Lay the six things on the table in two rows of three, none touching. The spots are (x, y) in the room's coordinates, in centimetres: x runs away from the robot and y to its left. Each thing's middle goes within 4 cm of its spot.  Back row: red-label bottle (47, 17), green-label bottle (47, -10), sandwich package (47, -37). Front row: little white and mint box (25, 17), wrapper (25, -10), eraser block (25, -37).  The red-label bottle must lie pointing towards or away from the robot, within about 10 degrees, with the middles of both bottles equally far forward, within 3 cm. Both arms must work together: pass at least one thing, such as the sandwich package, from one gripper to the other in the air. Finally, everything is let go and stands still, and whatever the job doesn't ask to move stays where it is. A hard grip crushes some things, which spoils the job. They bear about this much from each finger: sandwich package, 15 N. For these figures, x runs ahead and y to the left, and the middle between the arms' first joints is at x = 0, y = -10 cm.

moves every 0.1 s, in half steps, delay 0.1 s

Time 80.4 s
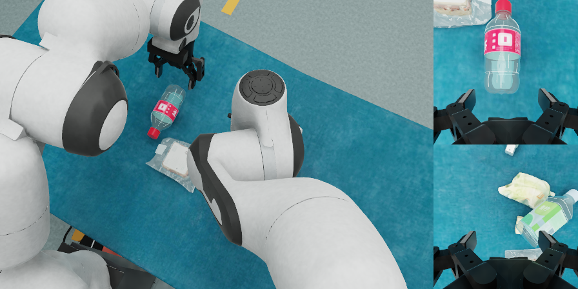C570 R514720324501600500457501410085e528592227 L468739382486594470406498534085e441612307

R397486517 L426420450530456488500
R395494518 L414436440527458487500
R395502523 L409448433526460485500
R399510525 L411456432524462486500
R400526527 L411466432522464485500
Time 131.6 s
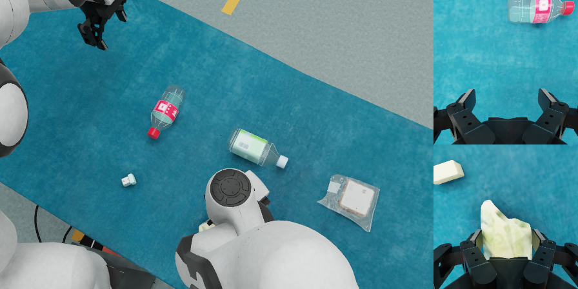C570 R504750289500600498564498423066e526594232 L433716400513599493457500410085e418600297

R502534495
R500528496
R496516500
R495506503
R494500505506500499490
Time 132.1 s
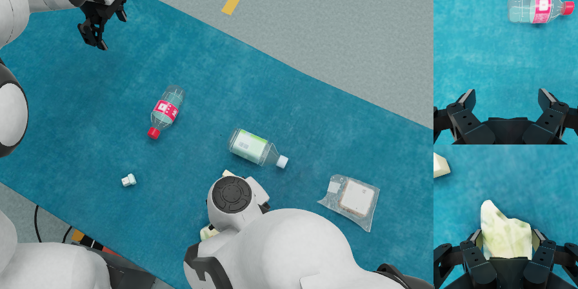C570 R505755288500600497564498423066e526596238 L433716400513599493457500410085e418600297

R494498505507500501490
R494498505505502502490
R494498505
R494498505505502502519
R494498505505502502519
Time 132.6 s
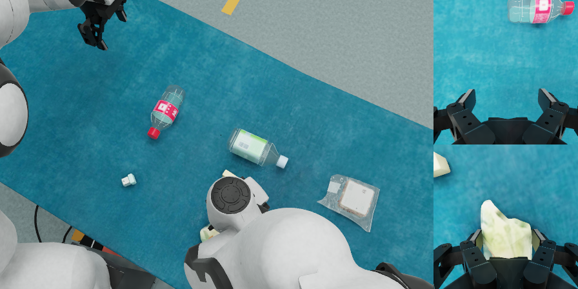C570 R505755288501600497564498423066e526596238 L433716400513599493457500410085e418600297

R494498505505502502519
R495498503505502502510
R496458502503498501500
R499418498501496502500
R505382515494484505500
